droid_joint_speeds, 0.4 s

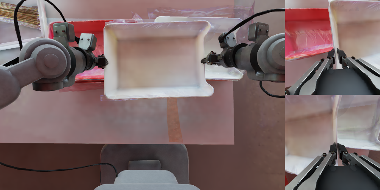R joints -136 -23 95 109 159 -42 49, 449 -212 231, 13 26 -96, 1 -96 -26, 9. L joints 114 43 -72 -115 -167 26 -40, 438 144 257, 17 -22 -96, -4 -98 22, 10. Camera 296 14 933, 4 0 -100, 0 -100 0

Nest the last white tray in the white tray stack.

[0.50, -0.57, -1.42, -0.71, -0.61, 0.02, -1.60, 1.00, 0.54, 0.74, -0.58, 0.56, 0.05, -0.22, -0.09, 1.00]
